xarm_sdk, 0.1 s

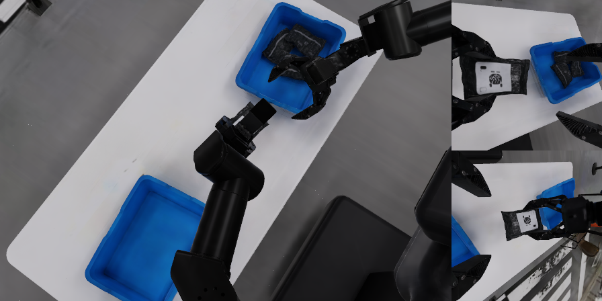R 438 -173 214, 43 57 -70, 89 -38 23, 104. L 482 -55 179, 14 -44 -89, -96 16 -23, 64. Camera 294 275 1298, 16 -23 -96, -83 -56 0
right.set_servo_cartesian([438.3, -172.6, 214.5, 161.8, -42.4, 79.3])
right.set_gripper_position(850)
left.set_servo_cartesian([482.1, -54.7, 178.7, -165.3, -23.7, -105.7])
left.set_gripper_position(525)

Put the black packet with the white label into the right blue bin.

right.set_servo_cartesian([437.2, -169.2, 210.6, 161.4, -42.8, 81.1])
right.set_gripper_position(846)
left.set_servo_cartesian([481.5, -61.4, 177.7, -165.1, -22.7, -110.8])
left.set_gripper_position(193)
